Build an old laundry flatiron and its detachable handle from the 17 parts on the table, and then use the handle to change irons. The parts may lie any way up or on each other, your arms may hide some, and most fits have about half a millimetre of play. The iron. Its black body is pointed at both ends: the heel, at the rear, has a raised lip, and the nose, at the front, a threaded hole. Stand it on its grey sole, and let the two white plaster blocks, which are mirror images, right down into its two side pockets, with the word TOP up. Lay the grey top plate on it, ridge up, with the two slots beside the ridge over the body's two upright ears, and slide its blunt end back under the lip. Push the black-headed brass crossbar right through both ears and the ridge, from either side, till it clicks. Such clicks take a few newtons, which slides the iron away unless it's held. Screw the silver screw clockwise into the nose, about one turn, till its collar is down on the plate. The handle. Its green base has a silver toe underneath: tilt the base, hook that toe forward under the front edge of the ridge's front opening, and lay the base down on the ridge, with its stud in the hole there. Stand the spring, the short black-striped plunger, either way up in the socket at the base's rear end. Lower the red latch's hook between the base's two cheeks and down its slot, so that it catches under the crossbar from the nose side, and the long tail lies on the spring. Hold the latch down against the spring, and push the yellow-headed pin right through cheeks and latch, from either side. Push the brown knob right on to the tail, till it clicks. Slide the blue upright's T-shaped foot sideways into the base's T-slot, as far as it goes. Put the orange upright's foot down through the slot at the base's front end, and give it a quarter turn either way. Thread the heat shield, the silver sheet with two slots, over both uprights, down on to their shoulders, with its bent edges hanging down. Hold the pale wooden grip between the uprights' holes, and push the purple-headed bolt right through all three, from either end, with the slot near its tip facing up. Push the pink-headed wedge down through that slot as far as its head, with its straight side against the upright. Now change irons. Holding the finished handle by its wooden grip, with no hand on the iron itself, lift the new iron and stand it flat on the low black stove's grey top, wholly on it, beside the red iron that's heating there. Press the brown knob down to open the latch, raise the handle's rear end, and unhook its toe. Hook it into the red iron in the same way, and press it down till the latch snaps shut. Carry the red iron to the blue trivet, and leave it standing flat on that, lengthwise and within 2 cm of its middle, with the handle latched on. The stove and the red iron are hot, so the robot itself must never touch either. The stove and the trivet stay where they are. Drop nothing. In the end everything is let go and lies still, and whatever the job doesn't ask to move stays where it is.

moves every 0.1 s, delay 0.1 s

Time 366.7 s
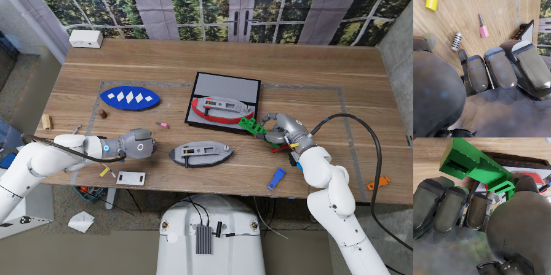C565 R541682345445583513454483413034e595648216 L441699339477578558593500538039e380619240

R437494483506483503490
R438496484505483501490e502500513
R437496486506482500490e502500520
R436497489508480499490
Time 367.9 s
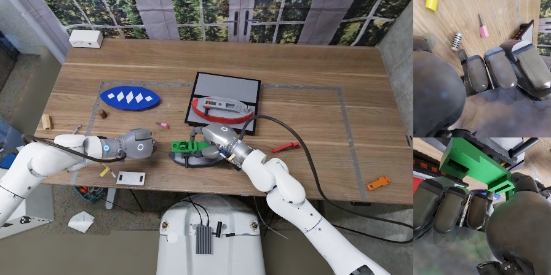C565 R488686333444583496506500400034e590651231 L441699339477578558593500538039e381620239

R500498502
R500498502
R500498502
hold
hold
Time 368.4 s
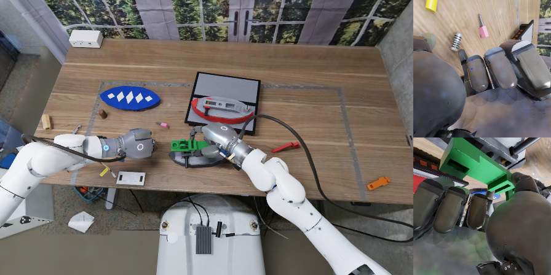C565 R488686333444582497506501400034e590651231 L441699339477578558593500538039e381621239

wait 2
R500501498
R500502497500500499490
R499502496
R498503496499501499490
R499504497
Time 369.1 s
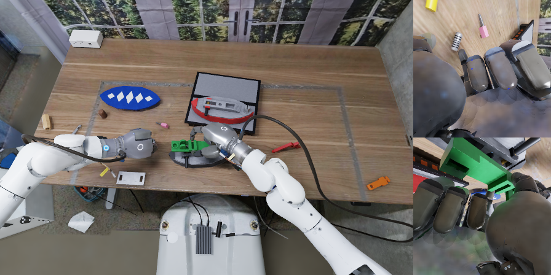C565 R488686333445583498506501400034e591651231 L441699339477578558593500538040e381621239

R498504497
R499504498
R499505499
R499507499
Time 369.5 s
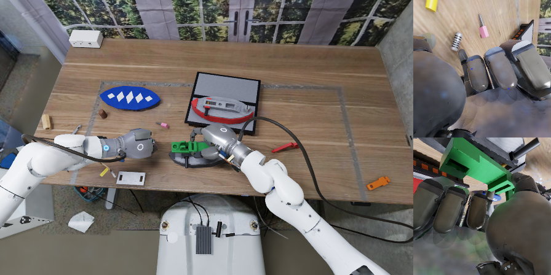C565 R488688333445584498505500400034e590652230 L441699339477578558593500538040e381621239

R498508500
R499505500
hold
hold
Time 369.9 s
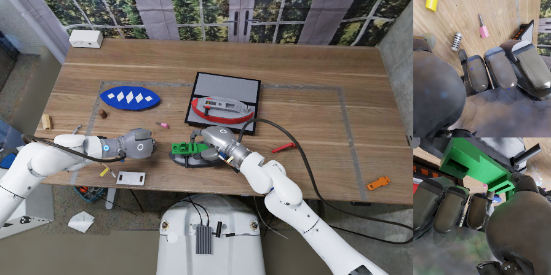C565 R488690333445584497505500400034e590652230 L441699339477578558593500538040e381621239

hold
R502500500
R505501500
R508502501
R509503501
